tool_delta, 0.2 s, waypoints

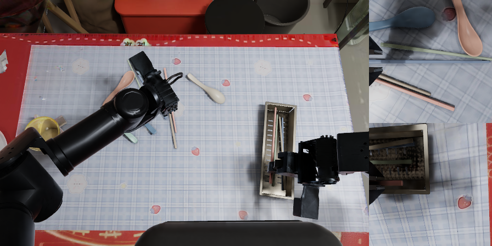R 253 838 118, -29 96 6, -95 -29 14, 6. L -74 852 308, -9 98 15, 85 0 53, 18. Camera 908, 0 96 29, 100 0 0

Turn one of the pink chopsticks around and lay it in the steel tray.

R509483527504501500494 L498499502500499500499
